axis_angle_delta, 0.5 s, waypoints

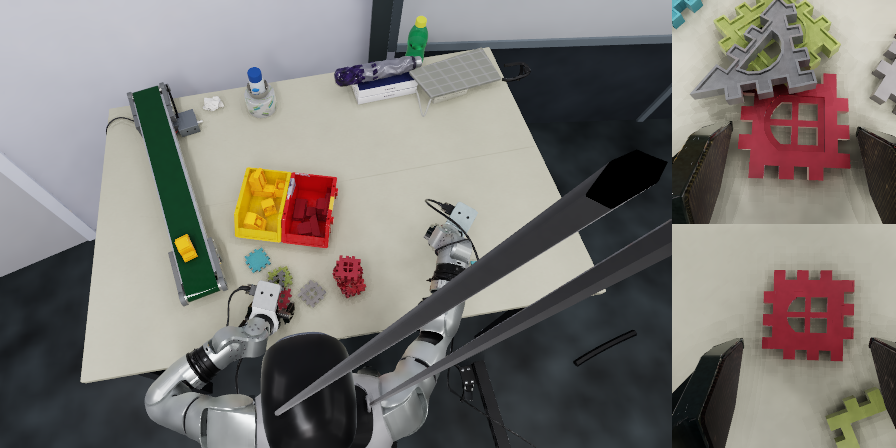R 384 -334 35, 52 -32 -79, -60 -80 -7, 62. L 267 82 11, 66 -23 -71, -33 -95 1, 62. Camera -29 -40 1004, 44 -3 -90, -9 -100 -1

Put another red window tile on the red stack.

right position: 0.2 -0.4 0.4; rotation: -0.92 -0.26 0.29 1.8; gripper: 6.3
left position: 0.0 0.0 0.0; rotation: 0.68 0.42 -0.60 0.1; gripper: 6.3
